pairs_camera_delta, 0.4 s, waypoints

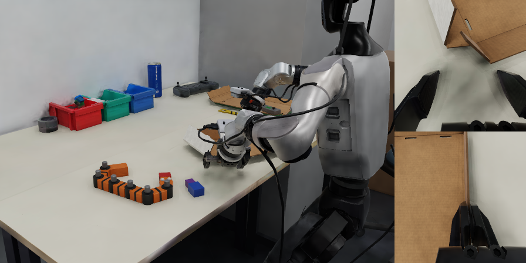R 130 -19 1307, -54 84 -3, -48 -28 83, 2. L 66 89 1066, -13 45 88, 99 1 14, 81. Camera 478, 0 -94 -35

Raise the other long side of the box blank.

R: position x=+0 y=+0 z=-1 rotation rx=-0.3 ry=+0.0 rz=-0.1 grip=-2 | L: position x=-15 y=-13 z=+17 rotation rx=+1.0 ry=+4.1 rz=-10.4 grip=+1
